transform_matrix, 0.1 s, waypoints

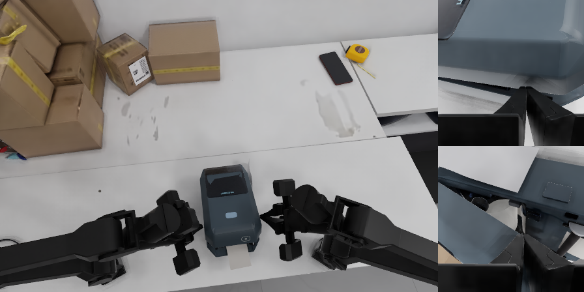R 88 -121 142, 27 65 -71, -93 -1 -37, 0. L 69 51 149, 21 -66 -72, -95 -30 0, 0. Camera -81 3 851, 48 -2 -88, -6 -100 -1
right matrix: 0.246 -0.930 0.273 0.088 -0.763 -0.013 0.646 -0.121 -0.597 -0.367 -0.713 0.142; gripper: 0.000
left matrix: 0.218 -0.953 0.209 0.069 -0.686 -0.302 -0.662 0.051 0.695 0.001 -0.719 0.149; gripper: 0.000

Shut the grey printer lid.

right matrix: 0.254 -0.931 0.263 0.082 -0.756 -0.022 0.654 -0.120 -0.603 -0.365 -0.709 0.135
left matrix: 0.232 -0.947 0.224 0.067 -0.669 -0.323 -0.669 0.048 0.706 0.005 -0.708 0.144
